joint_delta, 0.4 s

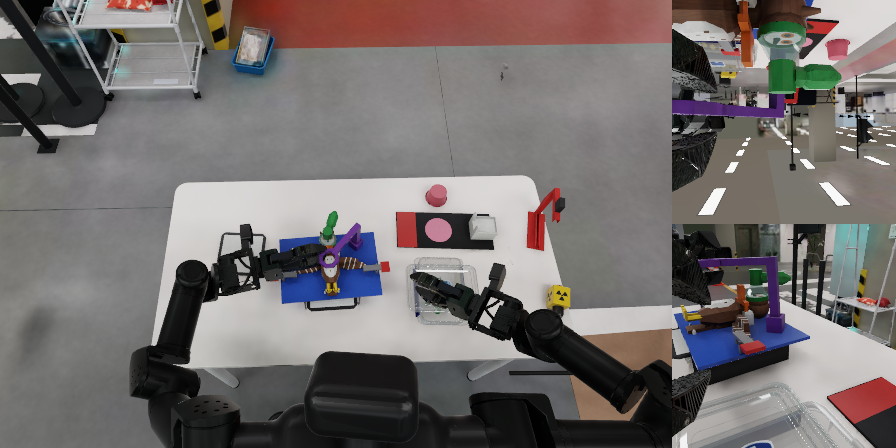R joints 3 -80 28 -115 -140 18 6, 397 -179 150, 52 75 -41, -20 -36 -91, 62. L joints -31 34 -23 -70 113 70 -17, 466 51 204, 22 -98 1, -1 1 100, 38. Camera 1 41 1280, 45 -2 -89, -3 -100 1

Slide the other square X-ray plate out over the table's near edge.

R498418484527472535495510 L508546512508473531436499
